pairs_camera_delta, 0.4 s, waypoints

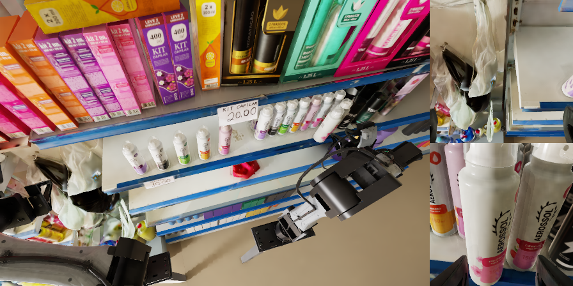R 446 -31 754, -29 -65 70, 94 -33 9, 52. L -426 106 472, -21 -36 91, 96 -23 13, 98. Camera 707, 0 -54 -84

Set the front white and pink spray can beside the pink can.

R: position x=-17 y=-8 z=+15 rotation rx=-4.0 ry=-4.3 rz=+4.7 grip=+1 | L: position x=+0 y=+0 z=+0
